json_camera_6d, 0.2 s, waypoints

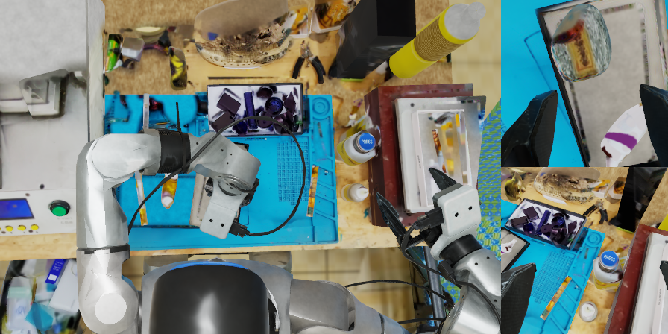R 228 28 651, -38 -70 60, 91 -39 13, 82. L -45 56 841, -16 30 94, -93 -37 -4, 50. Camera 901, 8 -7 -99
{"right": {"position": [0.228, 0.028, 0.651], "rotation": [-0.142, -0.596, -0.791, 0.914, -0.386, 0.127], "gripper": 0.082}, "left": {"position": [-0.045, 0.056, 0.841], "rotation": [-0.338, 0.880, -0.333, -0.928, -0.371, -0.039], "gripper": 0.050}}

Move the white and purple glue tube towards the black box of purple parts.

{"right": {"position": [0.228, 0.028, 0.651], "rotation": [-0.142, -0.595, -0.791, 0.914, -0.386, 0.127], "gripper": 0.082}, "left": {"position": [-0.047, 0.028, 0.841], "rotation": [-0.578, 0.782, -0.234, -0.801, -0.599, -0.023], "gripper": 0.044}}
